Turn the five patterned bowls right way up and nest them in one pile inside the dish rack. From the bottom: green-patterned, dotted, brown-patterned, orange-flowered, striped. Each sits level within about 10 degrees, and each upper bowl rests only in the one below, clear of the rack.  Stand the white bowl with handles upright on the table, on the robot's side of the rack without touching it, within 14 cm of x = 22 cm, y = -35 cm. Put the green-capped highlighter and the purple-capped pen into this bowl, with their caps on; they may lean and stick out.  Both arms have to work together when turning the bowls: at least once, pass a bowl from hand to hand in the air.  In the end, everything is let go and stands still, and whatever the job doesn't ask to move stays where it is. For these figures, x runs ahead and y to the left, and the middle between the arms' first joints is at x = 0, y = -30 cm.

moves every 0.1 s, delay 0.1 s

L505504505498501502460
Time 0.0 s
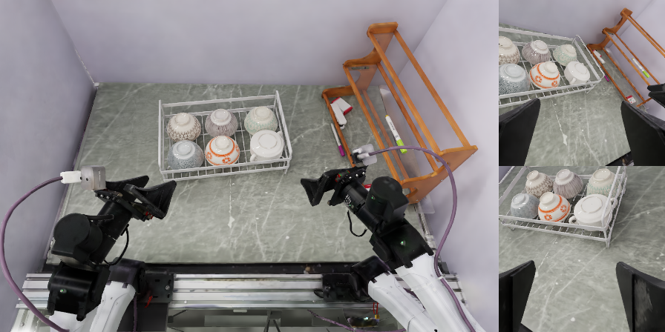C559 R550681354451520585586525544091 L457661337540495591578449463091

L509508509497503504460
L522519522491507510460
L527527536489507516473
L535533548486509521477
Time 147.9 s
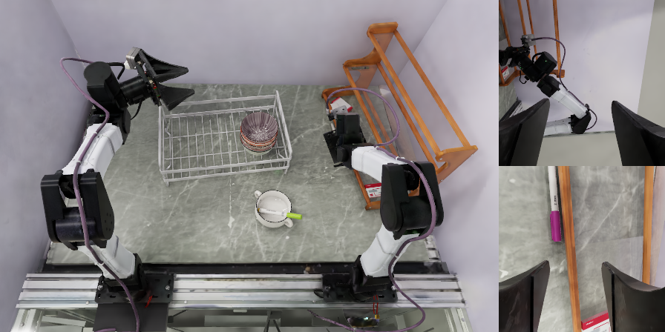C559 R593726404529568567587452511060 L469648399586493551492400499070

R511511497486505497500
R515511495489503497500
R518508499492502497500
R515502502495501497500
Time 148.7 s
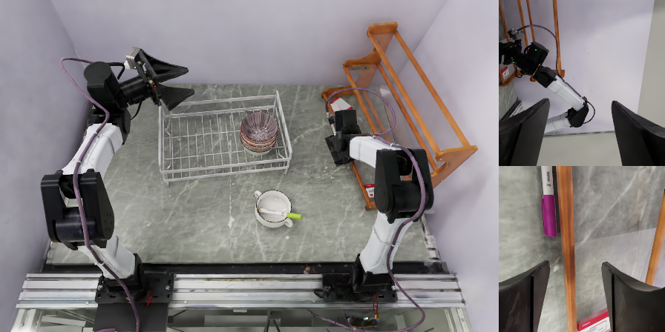C559 R598735402534578552586451516060 L469648399586493551492400499070

R506498511
R504497512
R504496514
R504495516503500500500
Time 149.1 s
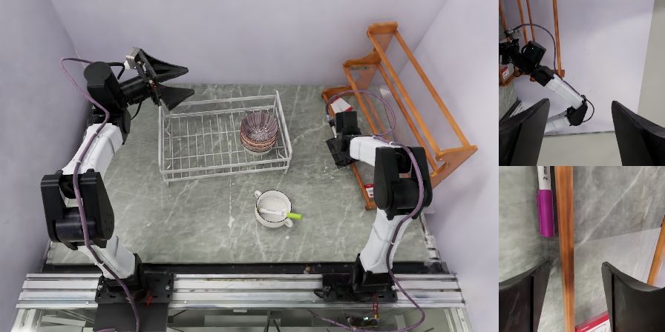C559 R599737401535579550585451518060 L469648399586493551492400499070

R504495515503500500500
R503496513
R502496510
R502496508
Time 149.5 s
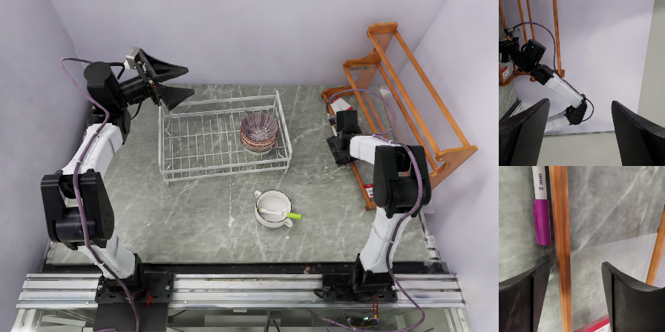C559 R600738403536578551585450517060 L469648399586493551492400499070

R502496508
R502496508
R502496507
R500496505
R499497503
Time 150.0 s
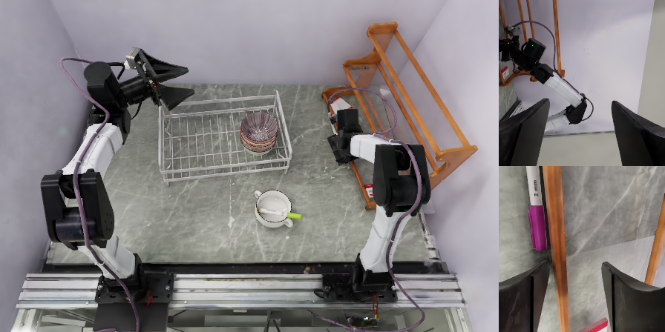C559 R601737405536578551585450517060 L469648399586493551492400499070

R498497502
R498498502
R499498501
R499498501
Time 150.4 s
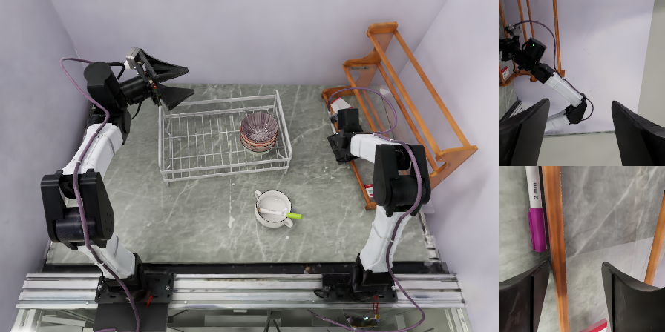C559 R601737405535578552585450517060 L469648399586493551492400499070

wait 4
R499499501
R499499502
R498498506
R497499508
R495501509
R494506507
R491507505498500498500
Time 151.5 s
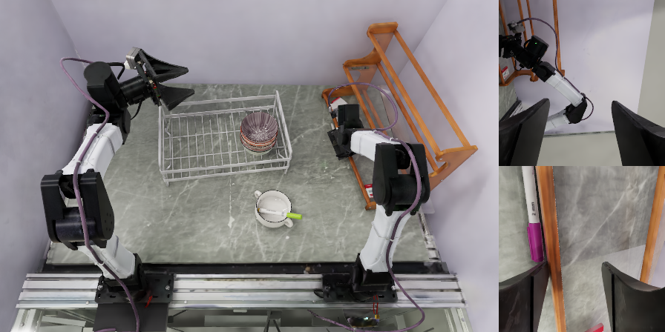C559 R600735409535576554585450515060 L469648399586493551492400499070

R487506504498500497500
R483505503498500496500
R483504504498501495500
R485504504498502494500
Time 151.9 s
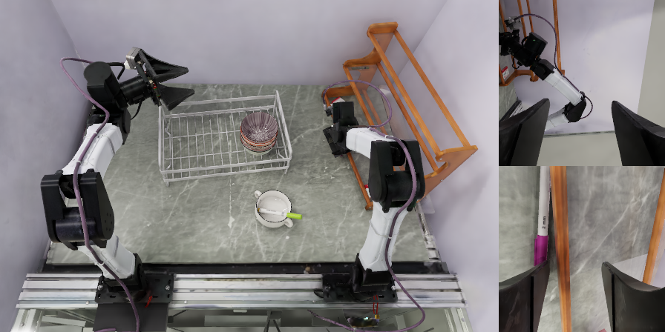C559 R596735413534576555584449517060 L469648399586493551492400499070

R487505502498503494500
R489505502498504494500
R489506501498504494500
R488506502498504495500
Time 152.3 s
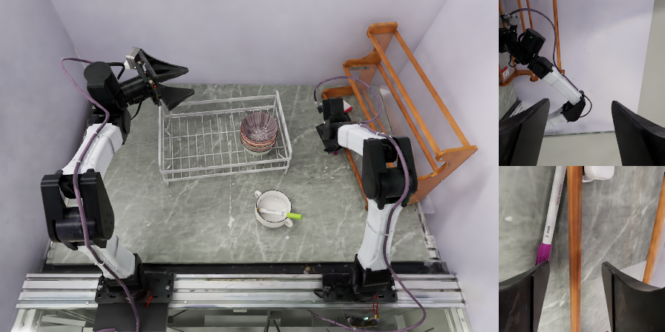C559 R592734416537574556582445517060 L469648399586493551492400499070

R488506502498504495500
R488505502498504495500
R489505501498503495500
R492498497497504497500
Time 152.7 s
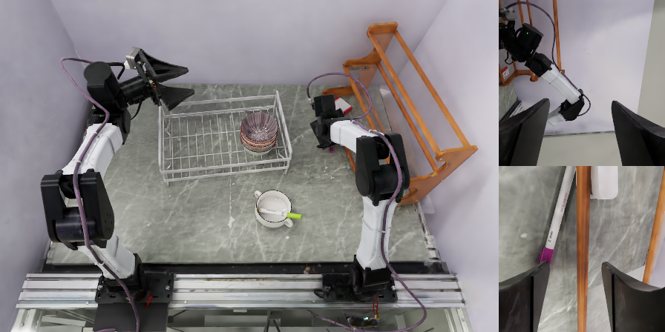C559 R588734420539572557580443516060 L469648399586493551492400499070

R496492493497504499500
R497488495496507504500
R497488497496510508500
R494490501495514513500
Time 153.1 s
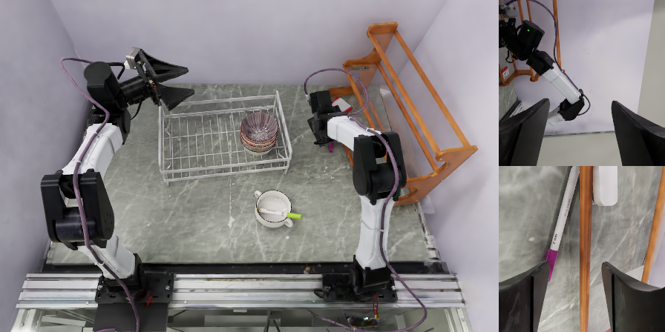C559 R586731421540573556581444515060 L469648399586493551492400499070

R492499501494516517500
R492509498490518520500
R494515493488519521500
R498516488489515515500
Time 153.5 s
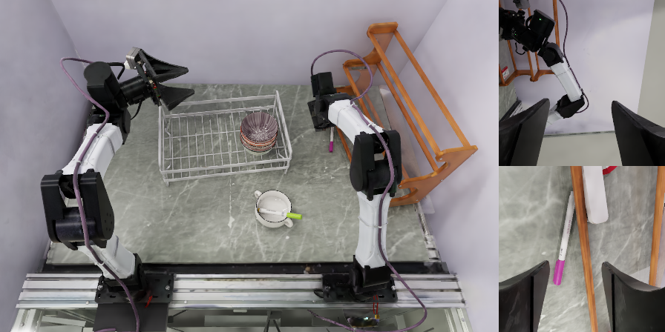C559 R582724428534577553590457504060 L469648399586493551492400499070

R496513486489514515500
R494511486490513514500
R493508492491512513500
R495509492492513513500
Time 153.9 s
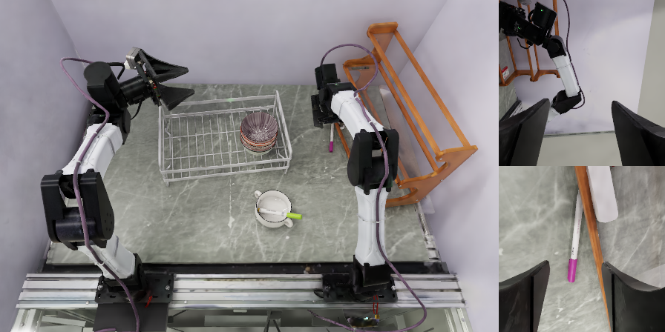C559 R580724429528584546596471495060 L469648399586493551492400499070

R496510489491513513500
R497511490491511511500
R498510492492509509500
R499510492492507506500
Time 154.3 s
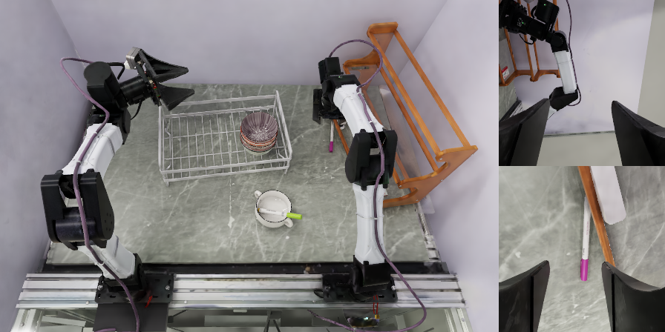C559 R578724431522588542597482487060 L469648399586493551492400499070

R500511489493505504500
R501511488493504502500
R502511487493503501500
R503511489494503500500
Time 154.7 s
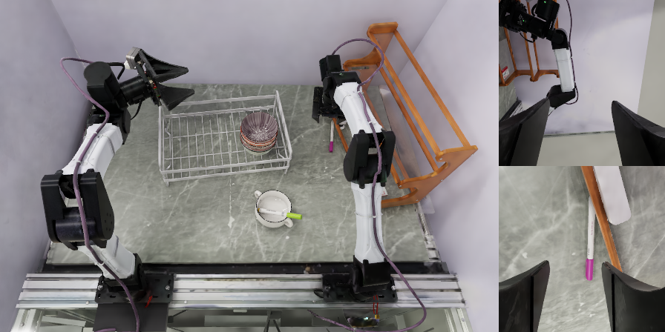C559 R577724431520589540598485484060 L469648399586493551492400499070

R503510491495503500500
R503509493496502500500
R503506495497502500500
R502504497
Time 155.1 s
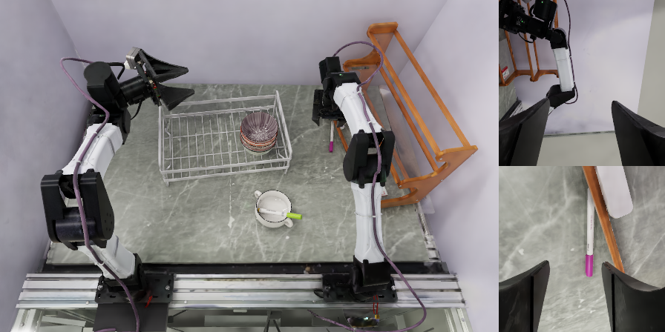C559 R578726429520591537597485483060 L469648399586493551492400499070

R501502498
hold
hold
hold
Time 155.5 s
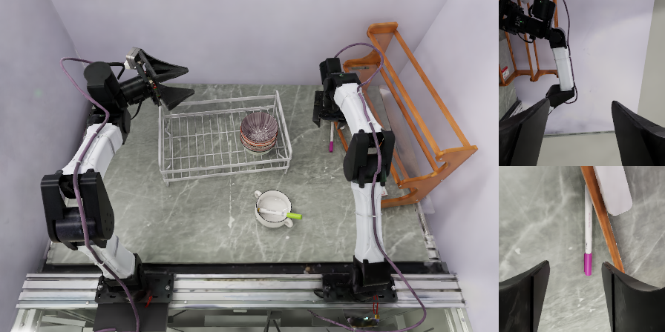C559 R578726428521591535597485482060 L469648399586493551492400499070

R499499501500499500462
R499499501500499500462
R499499501500499500473
hold
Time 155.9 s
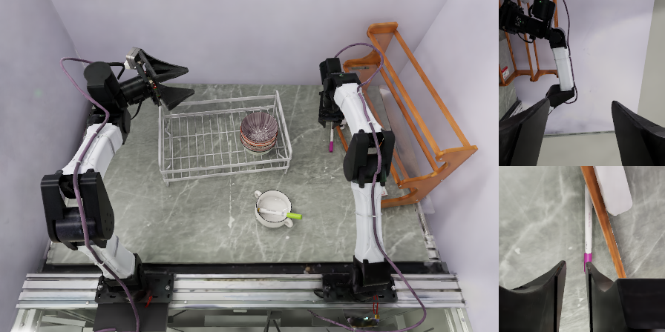C559 R578727428521591535597485482023 L469648399586493551492400499070

hold
hold
hold
R501502499
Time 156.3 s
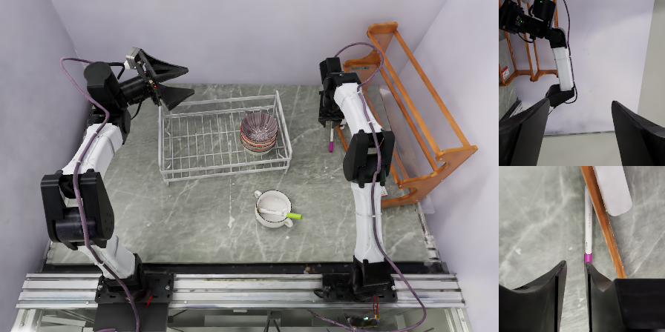C559 R578726429521591535597485482022 L469648399586493551492400499070

R503505497500500500500
R507511494499501500500
R510517492
R513516492501501499500
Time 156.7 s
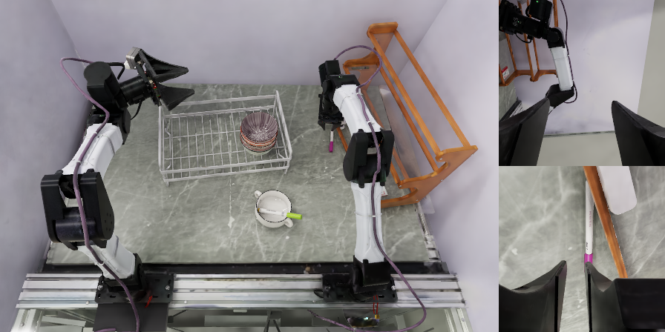C559 R578730427521593532597484483022 L469648399586493551492400499070

R514510495503501499500
R510495502507501499500
R508488507508499497500
R507490507507497495500
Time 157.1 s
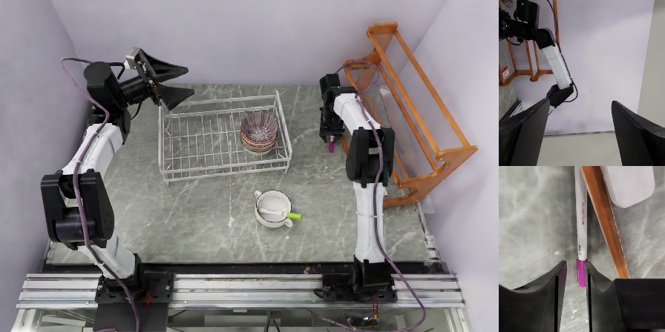C559 R581740422522594526597482482022 L469648399586493551492400499070

R507492504505497495500
R508494503504498495500
R507497504504498495500
R506495504504499496500
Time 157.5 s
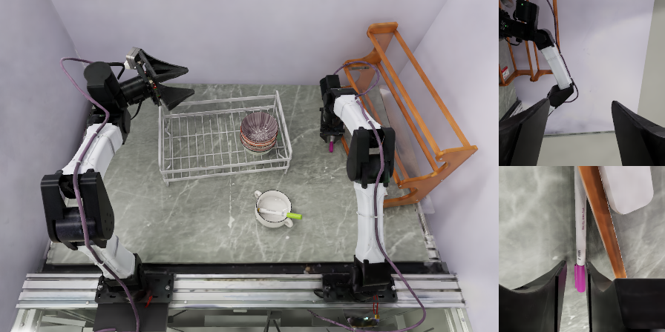C559 R582741423523593528597481484022 L469648399586493551492400499070

R507497504503499496500
R507499504503500496500
R508501503503500496500
R508503503503500496500
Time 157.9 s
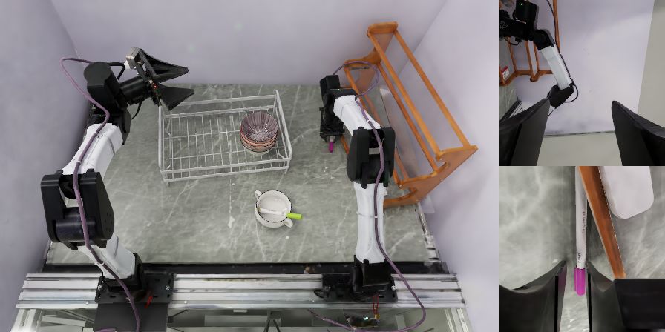C559 R582741424523593529597481485022 L469648399586493551492400499070

R509506502502500496500
R509505501501500496500
R509505501501500496500
R509505500501500497500
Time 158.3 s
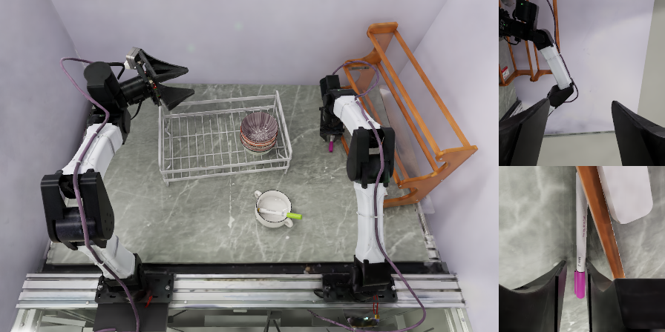C559 R582741425523592531597481485022 L469648399586493551492400499070

R509505499501501497500
R509506498500501497500
R509505498500501497500
R509505498500501497500
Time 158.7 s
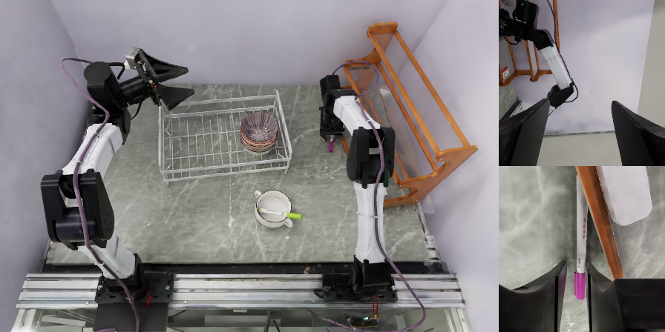C559 R582741425523592531597481485022 L469648399586493551492400499070

R508505498500501497500
R508505497500501497500
R507505497499501497500
R506505497
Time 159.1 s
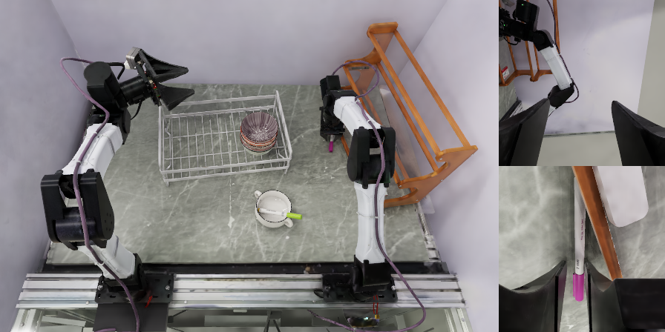C559 R583741425524591533597480485022 L469648399586493551492400499070

R505505496
R504505496
R501505496
R500505496
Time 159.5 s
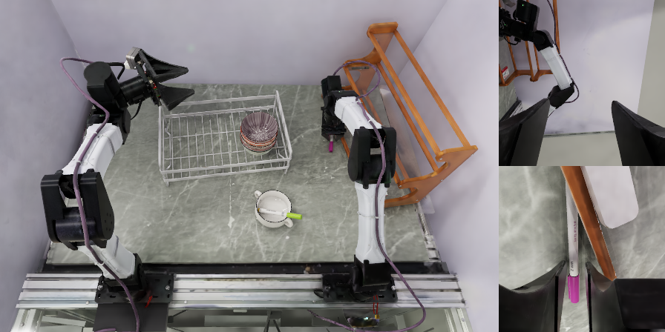C559 R585741425526591533596479484022 L469648399586493551492400499070

R500505496
R500505496
R499505496
R499505496
R499505496
R500505496
R500505497
R500505497
R499505496498500500495
R499505497498500500495
R500505497498500500490
R499504497498500500491
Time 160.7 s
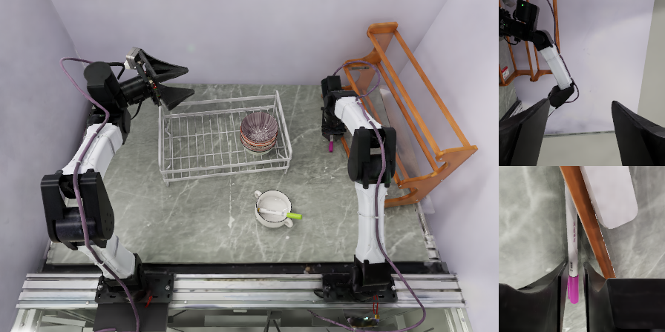C559 R585741425526591533596478484017 L469648399586493551492400499070

R499504497498500501492
R499504497498500501495
R499503497498500501495
R499503497498500501495
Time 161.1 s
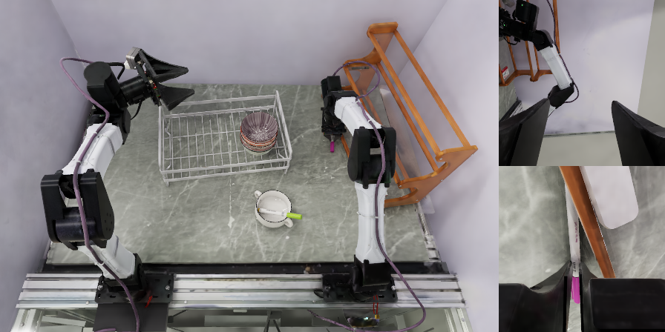C559 R585741425526591533596478484009 L469648399586493551492400499070

R499503497498500501495
R496502497499499501505
R494501497
R490499496499498501500
R486497495498497501500
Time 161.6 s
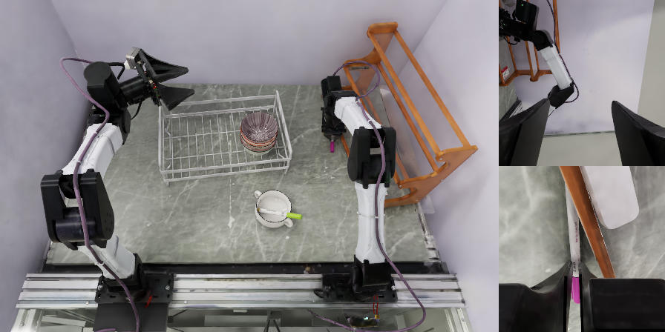C559 R585741425527591533596478484009 L469648399586493551492400499070

R480495493498495501500
R477492491499493501500
R473488488499491501500
R468484485499489502500
R467475481499488503500
R468466480500488504500
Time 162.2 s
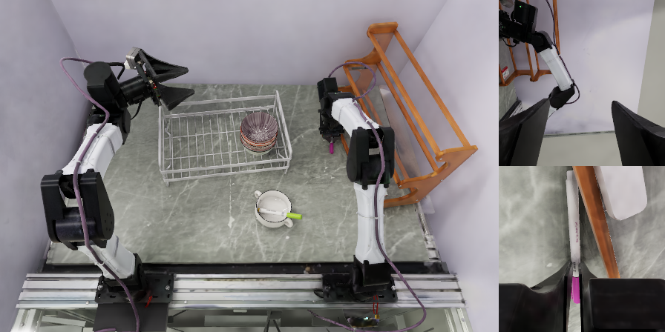C559 R583741423529590533596473488009 L469648399586493551492400499070

R470460482501489506500
R472454487503490506500
R475452495506491507500
R477450502508492507500
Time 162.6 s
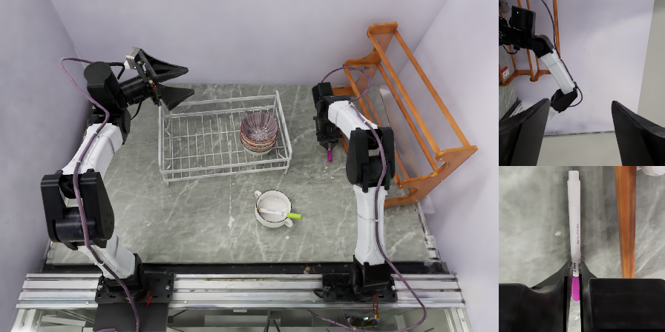C559 R580741415527593526596472497009 L469648399586493551492400499070

R478452507510494507500
R479453511512495506500
R480455513513496506500
R480455514513496506500
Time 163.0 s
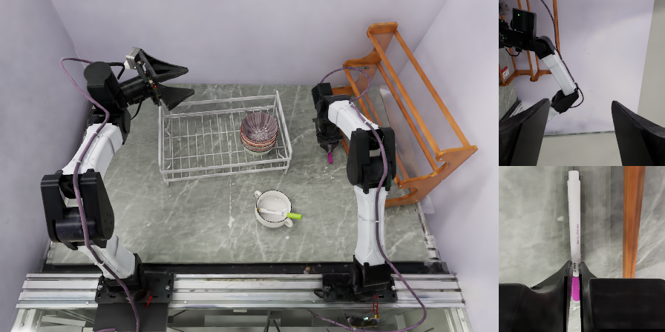C559 R580740412526594524596473501009 L469648399586493551492400499070

R480455515513496506500
R480455515513496506500
R482456515513496506500
R487462514512498505500
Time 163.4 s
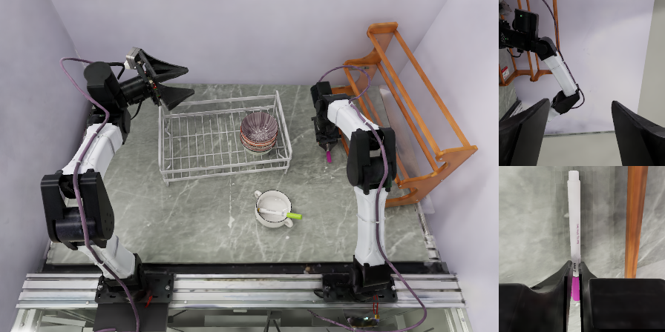C559 R577737413524593527597475502009 L469648399586493551492400499070

R493472512509499503500
R499485510506500502500
R500496507503501501500
R501501505
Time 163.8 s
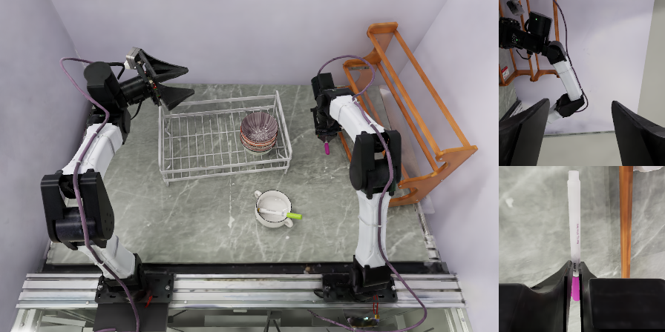C559 R574729415520592534598478502009 L469648399586493551492400499070

R501501504
R501501504
R502501503
R502502501
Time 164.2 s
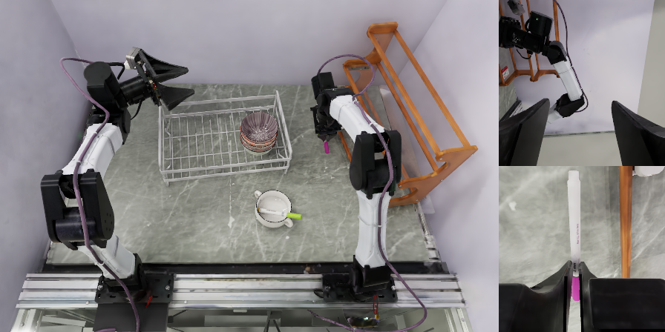C559 R574728416520591536598478502009 L469648399586493551492400499070

R502504499
R501505498
R501505498
R501505498
R501505498
R501503492498497500500
R500502485498494500500
R499497465497485501500
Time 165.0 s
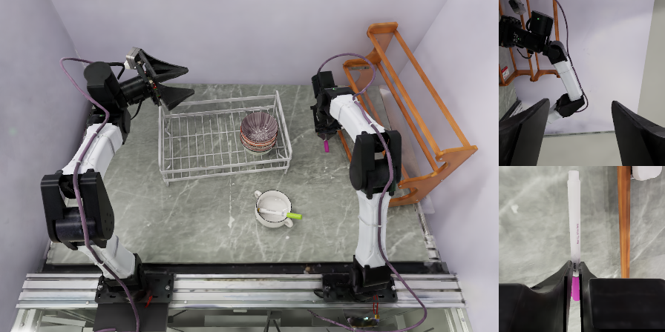C559 R574728416519591536598478502009 L469648399586493551492400499070

R498488447497477502500
R496472437500469504500
R493462438503464506500
R488466440502460507500
